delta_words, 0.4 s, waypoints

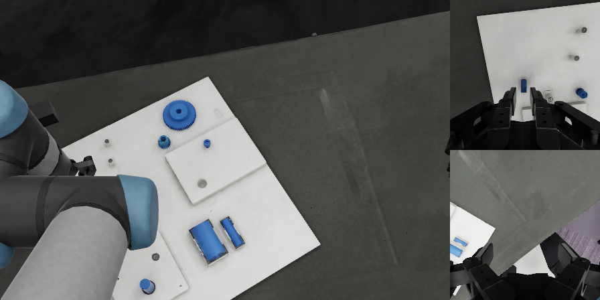R 288 458 159, 1 100 1, 88 0 -47, 85. L -256 714 236, 0 100 0, 91 0 41, 20. Camera 777, 0 91 40, 100 0 0

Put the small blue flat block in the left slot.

R right 0 L down 22 away 1 tipaway 0
